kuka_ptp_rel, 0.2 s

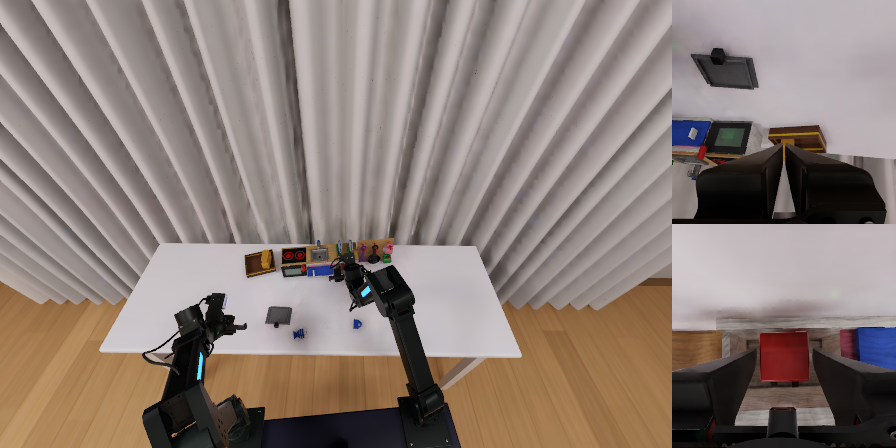R joints 19 140 69 41 12 8, 541 -87 30, 86 10 -50, -10 99 3, 48. L joints 27 69 31 -18 27 25, 285 312 154, 64 -18 -74, 14 98 -12, 0. Camera -112 -5 1016, 68 -4 -73, -6 -100 0

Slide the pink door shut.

R: PTP_REL {A1 0.79, A2 -3.11, A3 -6.96, A4 3.69, A5 0.63, A6 0.34}
R: GRIP(47.7)
